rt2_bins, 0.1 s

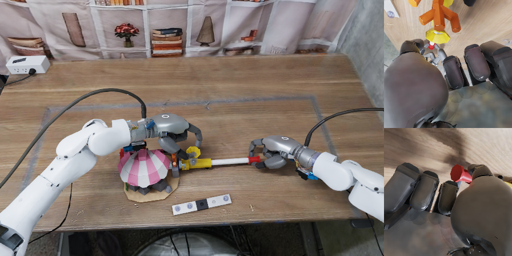R 476 -243 26, -3 51 -86, -100 -1 3, 17, tips -45 -150 231, -44 -176 231, -14 -138 140, 5 -143 133, 21 -150 124. L 472 -46 121, -28 -42 -86, 86 -50 -4, 32, tips -67 147 221, -65 188 221, -32 150 130, -10 154 129, 2 168 110. Camera 34 -9 875, 57 -4 -82, -7 -100 0

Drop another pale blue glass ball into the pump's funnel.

0 128 128 128 128 128 128 255 128 128 128 128 128 128 128 128 128 128 128 128 128 128 128 118 130 131 131 124 123 163 128 128 128 128 128 128 128 128 128 128 128 128 128 128 128
